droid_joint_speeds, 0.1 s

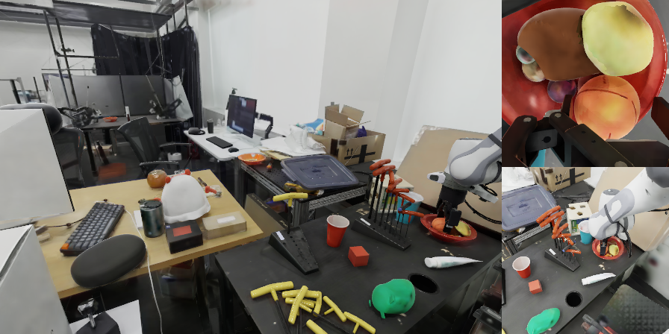R joints -74 60 20 -98 -37 150 -59, 374 -485 63, -2 3 -100, -47 88 3, 78. Camera 251 600 611, 71 -61 -36, -65 -76 1

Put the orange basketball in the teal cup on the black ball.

[0.01, -0.01, -0.01, -0.01, 0.01, 0.02, 0.00, 0.11]
